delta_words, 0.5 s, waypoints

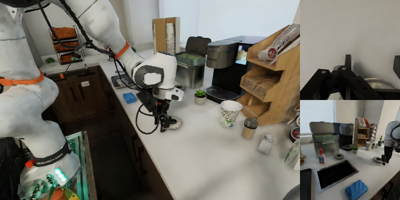R 5 465 551, -14 99 -5, -40 -1 92, 60. Camera 484, -4 49 87, 100 9 0

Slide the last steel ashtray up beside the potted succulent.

R right 5 down 20 away 2 tipright 1
